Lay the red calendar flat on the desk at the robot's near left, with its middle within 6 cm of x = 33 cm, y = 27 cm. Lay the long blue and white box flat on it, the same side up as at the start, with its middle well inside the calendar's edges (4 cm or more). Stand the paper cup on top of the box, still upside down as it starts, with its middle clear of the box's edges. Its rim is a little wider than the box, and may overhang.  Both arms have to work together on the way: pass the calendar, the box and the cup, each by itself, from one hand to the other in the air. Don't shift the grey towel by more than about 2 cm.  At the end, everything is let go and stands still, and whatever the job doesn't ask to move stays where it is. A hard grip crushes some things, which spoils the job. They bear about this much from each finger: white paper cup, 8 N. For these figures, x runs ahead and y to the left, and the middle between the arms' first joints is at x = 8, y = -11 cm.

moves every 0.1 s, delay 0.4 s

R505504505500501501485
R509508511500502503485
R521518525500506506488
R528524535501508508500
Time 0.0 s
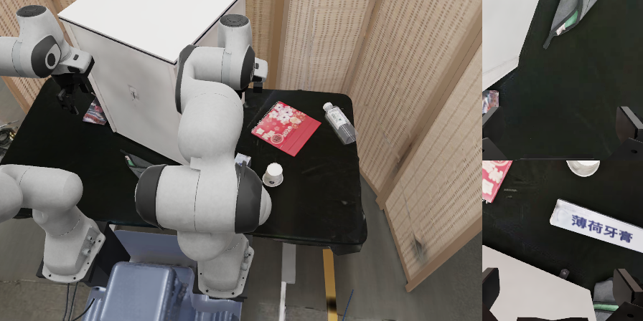C556 R497721444500600504490504401085e484640325 L372723454501600502488502401085e359641335

R536531544501509510500
R537533548501509511500
R537534551501510511500
R535535551501510511500
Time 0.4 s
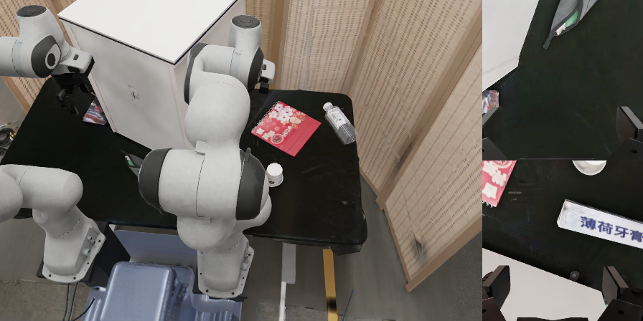C556 R504728452493600505482504402070e487637336 L372723454501600502488502401085e359641335

R528537551503510510500
R525538552504511509500
R521541553504511508500
R520542554504511508500
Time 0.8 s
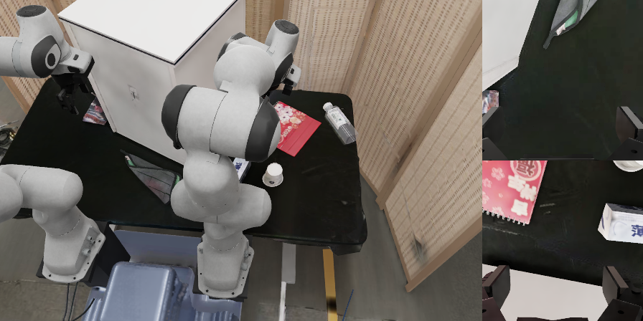C556 R518741469481598507469501405070e492633361 L372723454501600502488502401085e359641335

R518542551505510508500
R515542548505509507500
R507538537503506505500
R500535529502504503500
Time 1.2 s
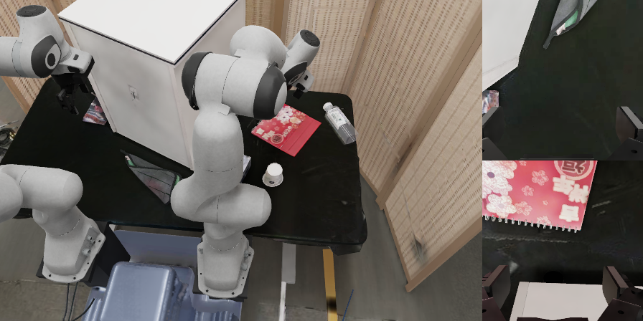C556 R528758490470594516453500412070e497639390 L372723454501600502488502401085e359641335

R496524516501502502500
R496516509
R499506503
R500501503
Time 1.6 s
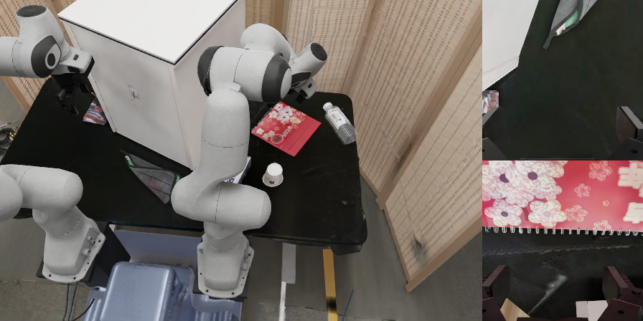C556 R532776507465591524443499418070e502651410 L372723454501600502488502401085e359641335

hold
hold
hold
hold
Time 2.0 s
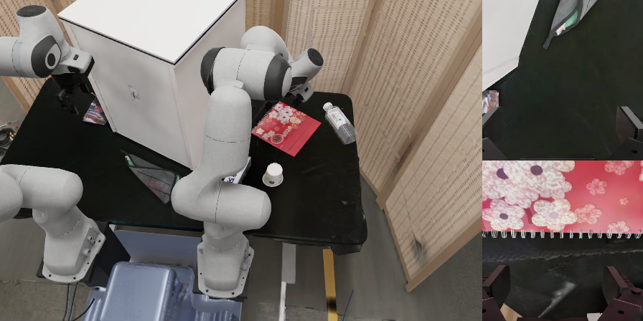C556 R531782510464590525442499418070e503655414 L372723454501600502488502401085e359641335

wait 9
R499505503
R497509507
R495519515500501499500
R494525521
R494528520499500498500
R496526517
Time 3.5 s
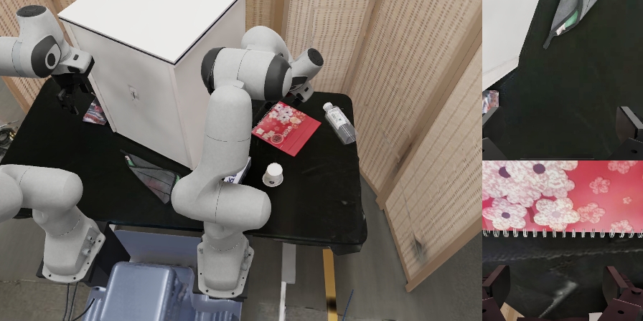C556 R530782511464590525442499418070e503656416 L372723454501600502488502401085e359641335

R500519508499500498500
R502516503
R505510497498501497500
R506505496498501497500
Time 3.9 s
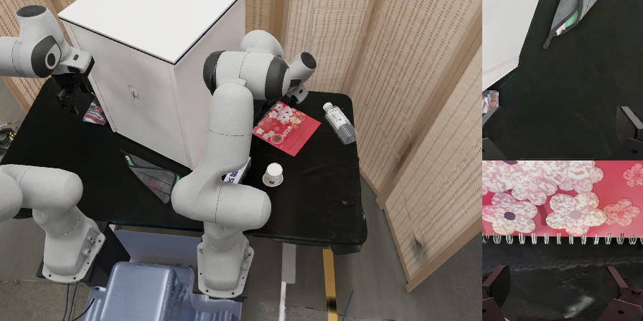C556 R528794519465591524442500418070e504664423 L372723454501600502488502401085e359641335

R510500493497501496500
R512499490497502495500
R514499487496503495500
R513501485496504496500
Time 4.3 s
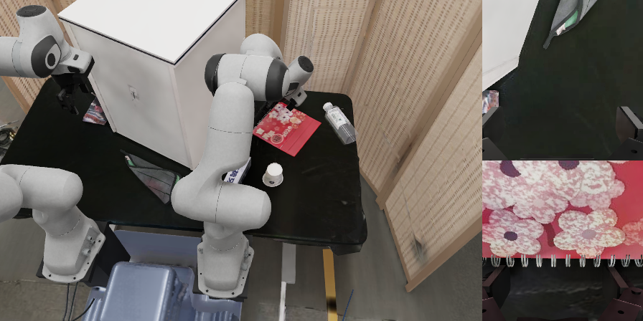C556 R529799519467592523442500419070e504668426 L372723454501600502488502401085e359641335

R514501485497504496500
R515501485497504496500
R514500485497504496500
R514500486497504496500
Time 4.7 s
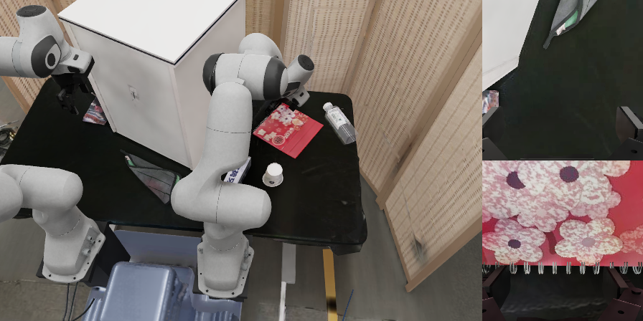C556 R533799516473594521439500421070e503667425 L372723454501600502488502401085e359641335

R514500485497505496500
R513500485497505497500
R513500485497504497500
R514500485497504496500
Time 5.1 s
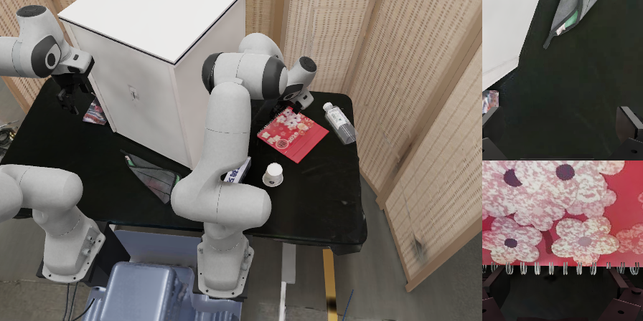C556 R539799511478596519434500425070e502665424 L372723454501600502488502401085e359641335

R514499484496505496500
R512499484496505497500
R512500484496504497500
R513500484497504497500
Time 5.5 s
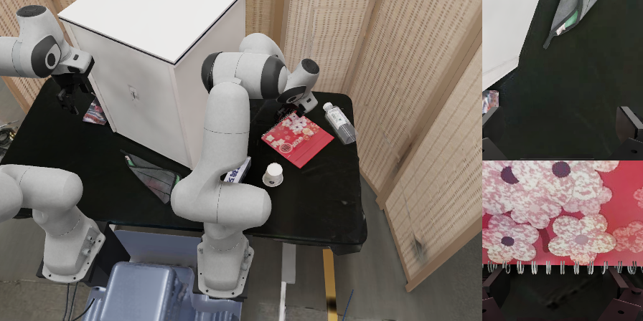C556 R545799506483597517429500430070e502664423 L372723454501600502488502401085e359641335

R512500484497504497500
R512499485497504497500
R512499484496505497500
R512499485496505497500
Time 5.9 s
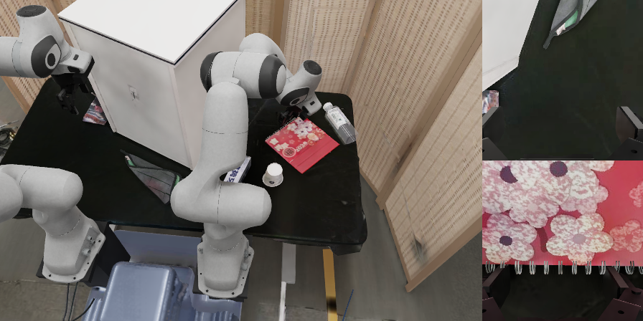C556 R550800500488598513424499435070e501663423 L372723454501600502488502401085e359641335

R511499484497504497500
R511499485497504497500
R511498484498504498500
R510499484498504498500
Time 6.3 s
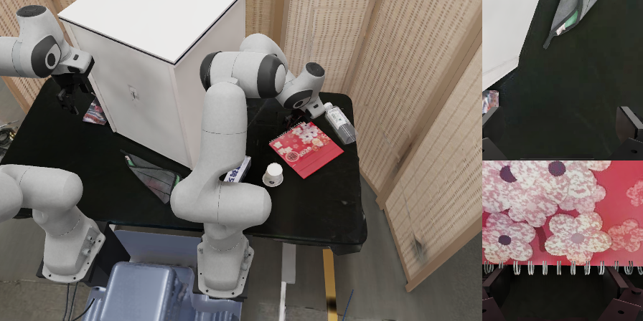C556 R555800495492599510420499440070e501663422 L372723454501600502488502401085e359641335

R511498484499504499500
R511499483499504499500
R511499484499505499500
R510499484499505499500
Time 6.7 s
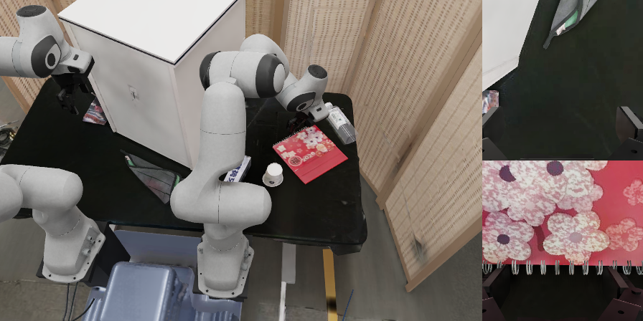C556 R560800489495600507417500445070e501662422 L372723454501600502488502401085e359641335

R509499485500504499500
R510498484500504500500
R510498483500504500500
R510499483500504500500
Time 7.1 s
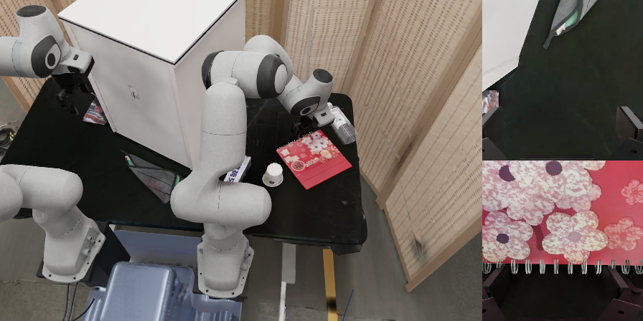C556 R564800483496600506413500450070e502661420 L372723454501600502488502401085e359641335

R508499484500504500500
R508499483500504499500
R509499483500504499500
R508499483500505500500
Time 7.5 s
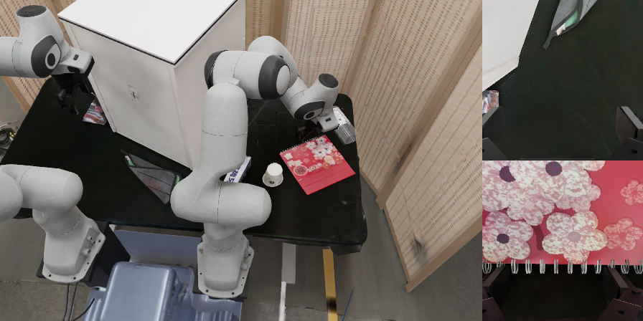C556 R569800477497600506410500456070e504660419 L372723454501600502488502401085e359641335

R508499483500504500500
R508498483500504500500
R507499482500504500500
R506499482500504500500
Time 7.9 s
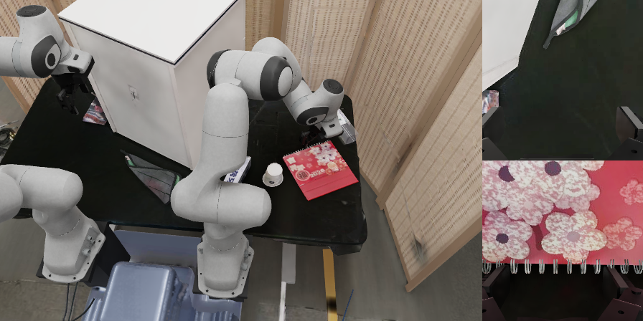C556 R572800471497600506408500462070e505658417 L372723454501600502488502401085e359641335

R506499483500504499500
R505499483500504499500
R505499482500503500500
R506499482500503500500
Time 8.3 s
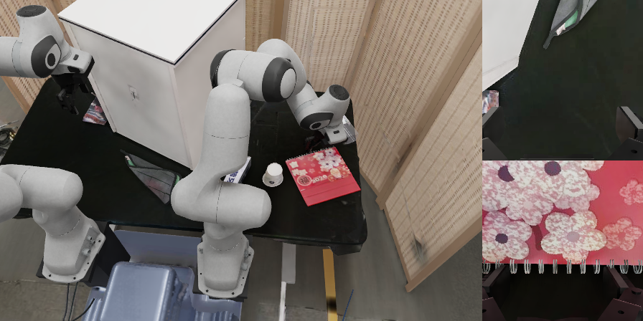C556 R576800464497600507405499468070e507657416 L372723454501600502488502401085e359641335

R506498481500504500500
R504499482500504499500
R502499481500503499500
R503499481500503500500
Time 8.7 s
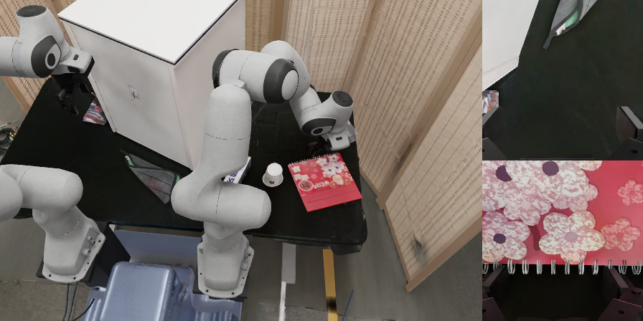C556 R578800457498600507404500473070e508656414 L372723454501600502488502401085e359641335

R503499480500503500500
R503500480500503500500
R501500481500503500500
R501500481500503500500
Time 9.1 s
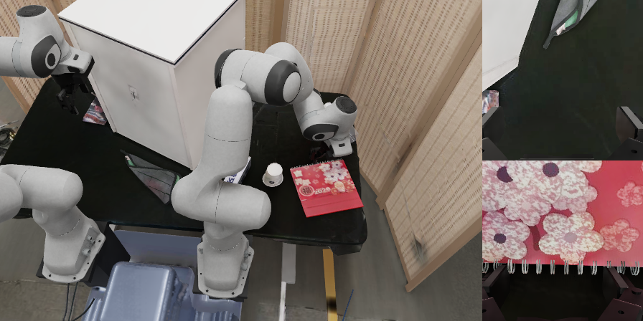C556 R580799449499600507402500479070e510654411 L372723454501600502488502401085e359641335

R502500479500503500500
R501500479500503500500
R500500480499503500500
R500500480499503499500
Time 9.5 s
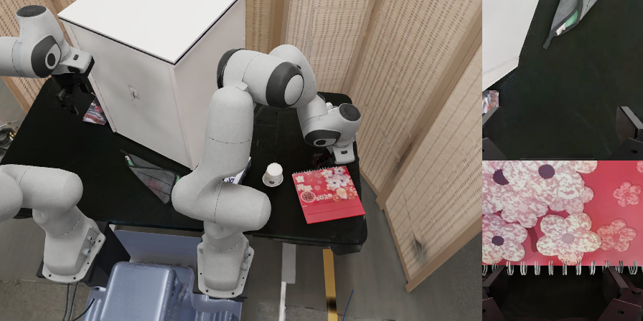C556 R582799442498600507401500483070e511653409 L372723454501600502488502401085e359641335

R499500480
R499499480500502500500
R499499480500503500500
R499499481500503500500
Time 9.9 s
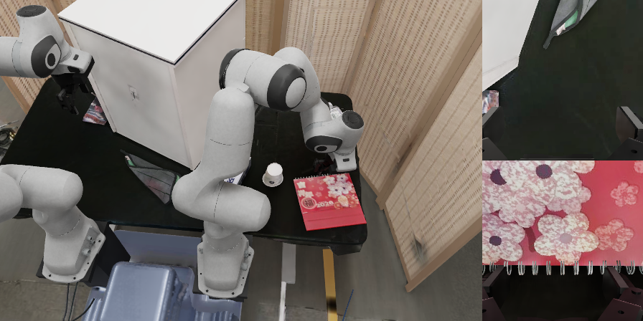C556 R583799435499600507401500487070e512651406 L372723454501600502488502401085e359641335

R497499482
R497499481500502500500
R498499481
R498500482500502500500
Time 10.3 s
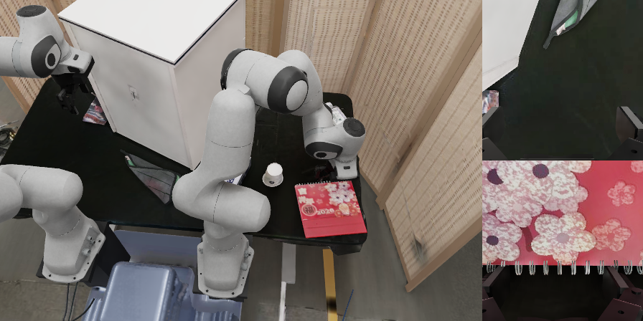C556 R583799428499600507400500491070e513650404 L372723454501600502488502401085e359641335

R498497489
R499494494
R499485500
R499477503
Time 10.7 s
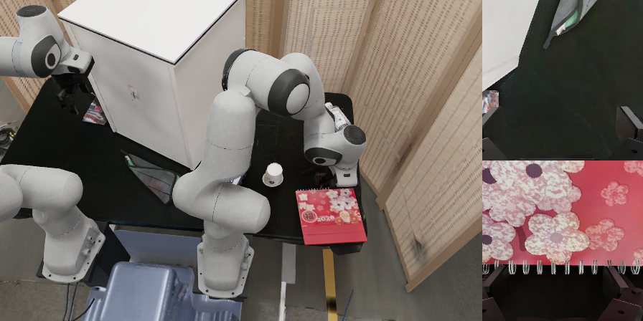C556 R582799421499600507400500493070e514648401 L372723454501600502488502401085e359641335

R498479504
R498486501
R498496498
R499498500
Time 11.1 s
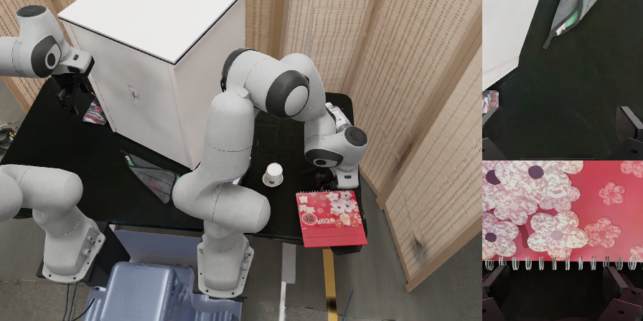C556 R583796420500600507400500494070e513646399 L372723454501600502488502401085e359641335

hold
hold
hold
hold
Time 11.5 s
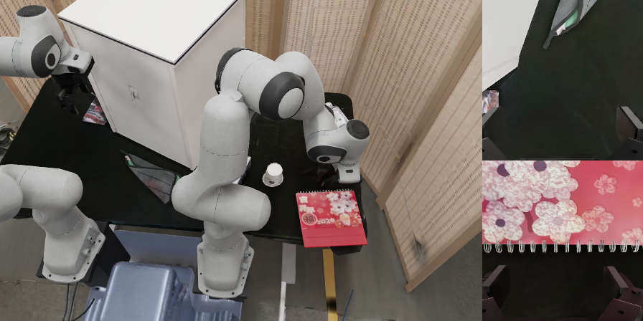C556 R582791421500600507400500494070e510643395 L372723454501600502488502401085e359641335

hold
hold
hold
hold
hold
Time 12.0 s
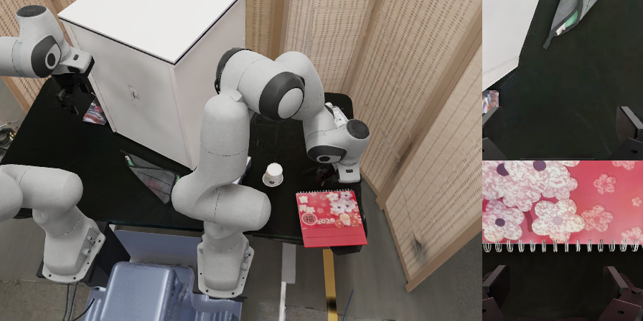C556 R582791421500600507400500494070e510643395 L372723454501600502488502401085e359641335

R498495495499503500475
R497489491499505500475
R493478479499510503478
R491471469499514506488
R487469454500515515500
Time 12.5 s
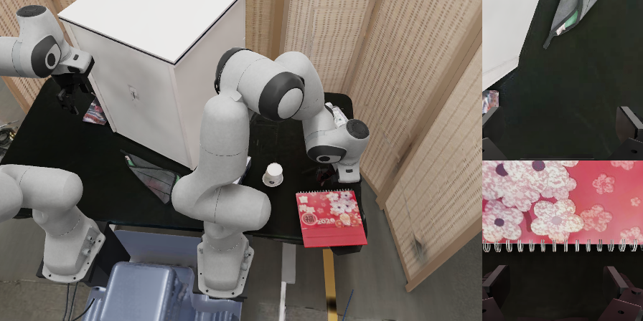C556 R582790420500600506400500496067e509642392 L372723454501600502488502401085e359641335

R484471448502516521500
R485478443505518526500
R485483444507518527500
R485493451511521524500
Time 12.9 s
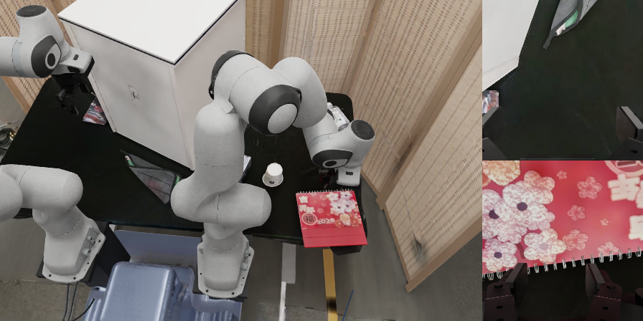C556 R579782410493600506401493512045e507637381 L372723454501600502488502401085e359641335

R489500456512525520500
R488508462514530515500
R490512463515533512500
R491514466515534510500
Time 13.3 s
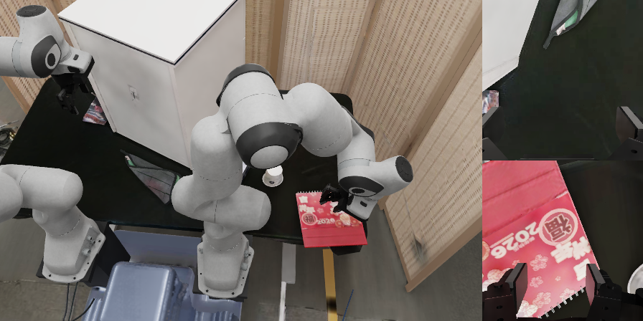C556 R571773387461590521418456536045e509635366 L372723454501600502488502401085e359641335

R491515465515534510500
R493519471514530509500
R495521476514526507500
R497525486513518505500
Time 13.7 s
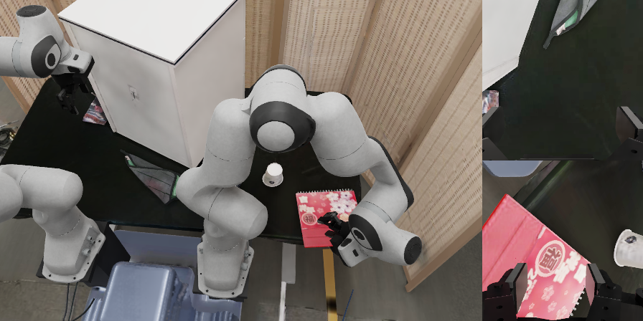C556 R565776369460572556453431555045e522641374 L372723454501600502488502401085e359641335

R498528493513513503500
R501525499509507502500
R502521500507505500500
R504509501503502499500
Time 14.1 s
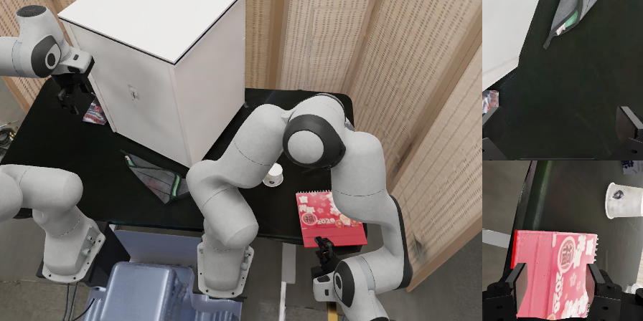C556 R561783358482554582488416552045e541653370 L372723454501600502488502401085e359641335

R503503500
R503501500
R502501500
hold
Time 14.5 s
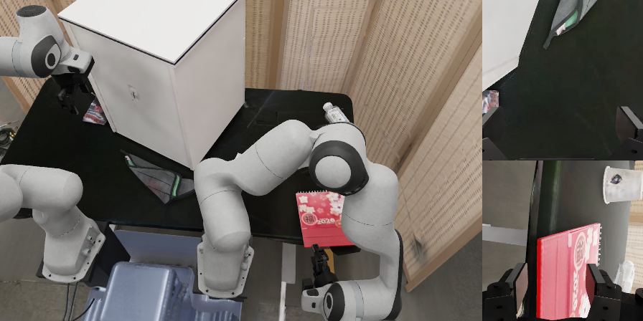C556 R560792357490542590496409542045e553665363 L372723454501600502488502401085e359641335

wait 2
R500503503
R500504507
R499507514
R498509518
R497510521
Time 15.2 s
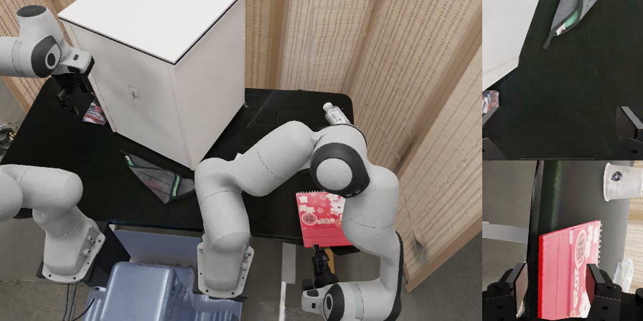C556 R560792357490542590495409542045e554666363 L372723454501600502488502401085e359641335

R497510520
R498507514500500500460
R499504508500500500460
R500501502500500500460
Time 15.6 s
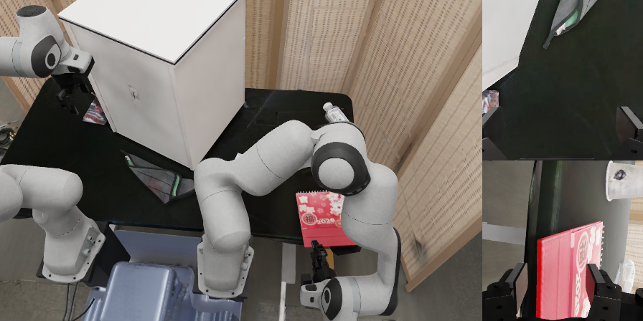C556 R560795362490542590495409542045e554666365 L372723454501600502488502401085e359641335

R500500501500500500468
R500500501500500500478
R500500501500500500487
R500499500501500500490
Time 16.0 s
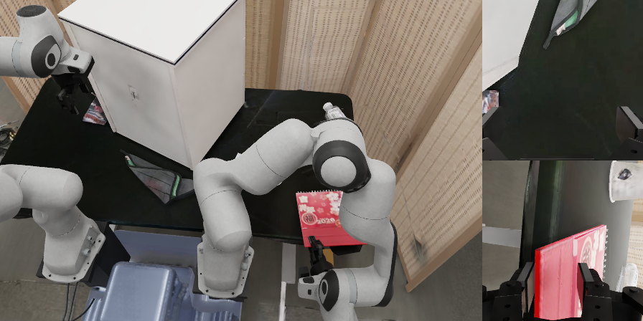C556 R559798367489542590495409542027e554667367 L372723454501600502488502401085e359641335

R500496500502500500490
R500487500508500501490
R500480500512500501490
R500469500516500502491
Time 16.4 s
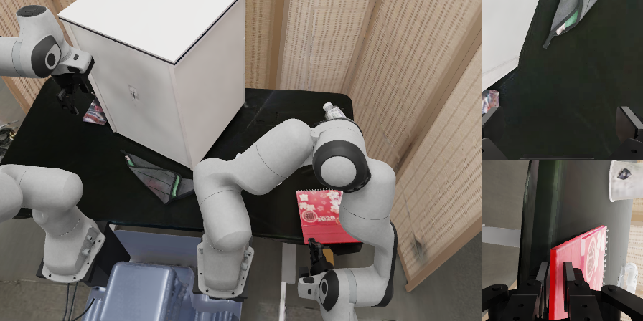C556 R559798367489542590495409541011e554667367 L372723454501600502488502401085e359641335

R501463502516500502492
R503454505516499502494
R504448507517499502494
R503455506514499501494
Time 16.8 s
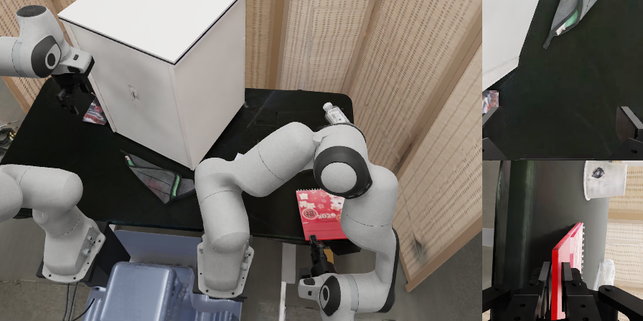C556 R559791368490530595497404529007e555667363 L372723454501600502488502401085e359641335

R501468503510500501494
R500485502505500501494
R499493501
hold
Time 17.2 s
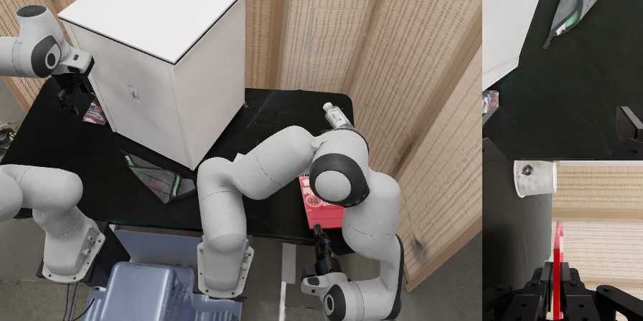C556 R560773371489507599499400507006e553664357 L372723454501600502488502401085e359641335

R499498499
R499498500
R499498500
R500498500
